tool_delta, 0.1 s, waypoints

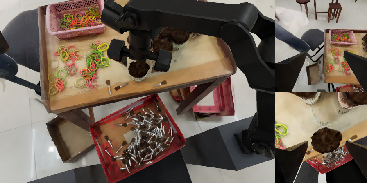R 5 512 282, -1 100 -1, 97 1 -26, 86. L -341 288 221, -21 65 73, 96 0 28, 85. Camera 577, 0 94 35, 100 0 0

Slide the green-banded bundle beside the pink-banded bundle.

R500500515500500500499 L500500500
